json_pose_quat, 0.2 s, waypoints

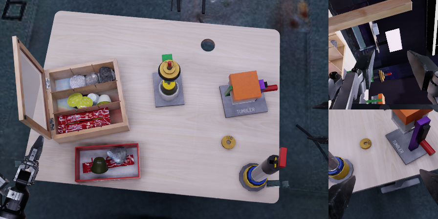R 459 -383 188, 12 66 -74, 98 -18 0, 88. L 330 318 264, 97 -22 5, -11 -25 96, 45. Camera 169 -5 1165, 29 3 -96, 9 -100 0
{"right": {"position": [0.459, -0.383, 0.188], "rotation": [0.229, -0.717, -0.598, -0.274], "gripper": 0.088}, "left": {"position": [0.330, 0.318, 0.264], "rotation": [0.500, 0.590, 0.355, 0.526], "gripper": 0.045}}

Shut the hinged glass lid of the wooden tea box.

{"left": {"position": [0.326, 0.344, 0.267], "rotation": [0.496, 0.570, 0.381, 0.533]}}
